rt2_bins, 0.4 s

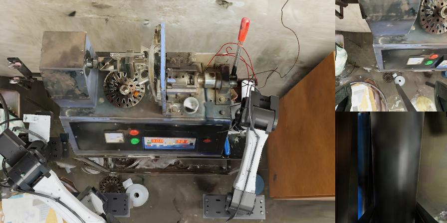R 340 -283 -304, 10 13 -99, 16 -98 -11, 33. L 188 329 274, 56 -1 -83, 0 -100 2, 83. Camera 6 -4 1342, 24 0 -97, 2 -100 0

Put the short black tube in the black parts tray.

0 128 128 130 130 129 128 137 128 128 128 128 128 128 36
